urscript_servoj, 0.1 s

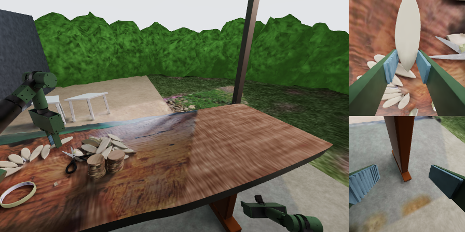R joints 108 -79 -87 -82 16 53 -6, 684 -388 -306, 74 2 -67, 2 -100 -1, 86. L joints -161 -69 121 -55 -41 116 16, 735 517 31, 1 0 -100, -48 -88 0, 33. Torso joints 505. Base. Camera 132 -1 456, 90 0 -44, 0 -100 0
servoj([1.8893, -1.3741, -1.5247, -1.4265, 0.2728, 0.9274, -0.1107]) # right
rq_move(0) # right
servoj([-2.8066, -1.2049, 2.1112, -0.9685, -0.7135, 2.0249, 0.2865]) # left
rq_move(158) # left
set_torso([0.505])
set_base([0.000, 0.000, 0.0000])

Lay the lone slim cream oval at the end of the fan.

servoj([-2.8038, -1.2062, 2.1112, -0.9685, -0.7124, 2.0208, 0.2864]) # left
rq_move(220) # left
set_base([0.000, 0.000, 0.0003])
